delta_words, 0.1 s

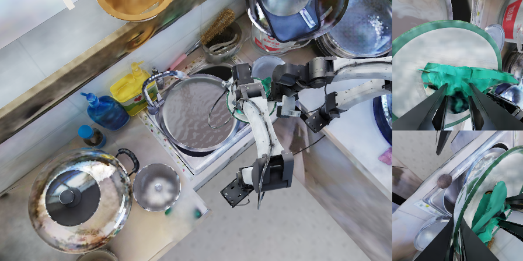R 287 1017 407, -38 93 -3, -92 -38 -7, 7. L 205 1002 400, 29 91 30, 64 -42 65, 35. Camera 1167, 0 96 27, 100 0 0

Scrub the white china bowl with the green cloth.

R left 2 up 1 near 4 tipnear 1 ccw 1 tipleft 1 close 7 L left 11 up 11 away 31 tipaway 3 tipright 1 close 35
